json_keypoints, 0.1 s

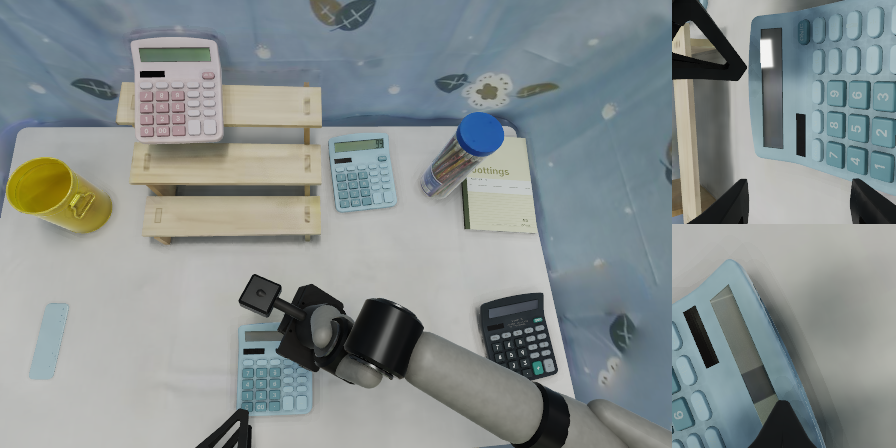R 332 71 66, 2 47 -88, 87 -44 -21, 0. L 206 132 99, 76 -32 -57, -59 3 -80, 42. Camera 328 37 649, 28 -9 -96, -7 -99 8
{"right": {"points": [329.6, 14.6, 171.9, 323.5, 75.1, 68.0, 340.9, 66.2, 63.7]}, "left": {"points": [115.8, 171.0, 167.0, 188.1, 133.2, 73.8, 224.8, 131.3, 123.4]}}

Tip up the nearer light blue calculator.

{"right": {"points": [331.1, 13.5, 166.0, 323.1, 74.1, 62.2, 340.5, 65.4, 57.7]}, "left": {"points": [115.7, 171.0, 166.9, 188.1, 133.2, 73.7, 224.7, 131.4, 123.3]}}
